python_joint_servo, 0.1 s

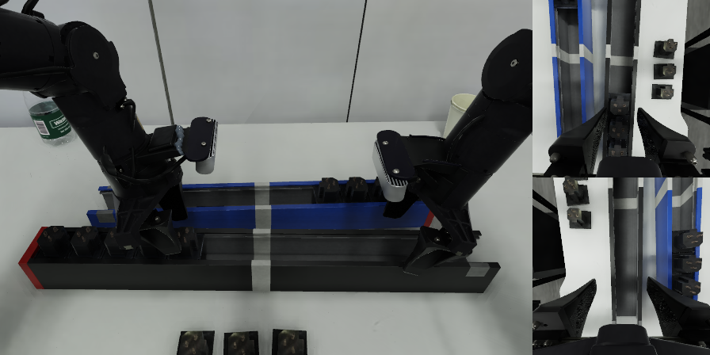R joints 12 100 -62 19 55 -87, 301 -177 91, -1 28 -96, 100 -3 -2, 82. L joints -25 105 -72 -16 57 75, 311 108 97, -2 -26 -97, -100 1 2, 48. Camera 8 -5 435, 76 -1 -65, -1 -100 0
right.servo_j([0.206, 1.750, -1.081, 0.331, 0.961, -1.523])
right.gripper.move(0.082)
left.servo_j([-0.429, 1.825, -1.258, -0.277, 0.994, 1.304])
left.gripper.move(0.048)

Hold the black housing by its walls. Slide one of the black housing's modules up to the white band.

right.servo_j([0.207, 1.758, -1.091, 0.337, 0.957, -1.532])
left.servo_j([-0.437, 1.832, -1.265, -0.292, 0.986, 1.308])
